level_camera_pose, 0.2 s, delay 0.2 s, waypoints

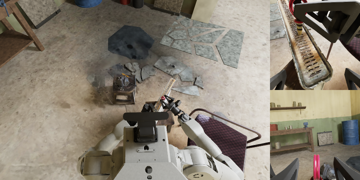R 206 1021 566, -70 -34 63, 64 10 76, 53. L 141 1078 492, 75 41 52, 57 0 -82, 89. Camera 1460, -1 85 53, 100 1 0
R552755391430466563564510576053 L535770373575541552557500418089

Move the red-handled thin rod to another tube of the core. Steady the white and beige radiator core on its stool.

R553755390430466563564510576054 L535768373575542551557500418090
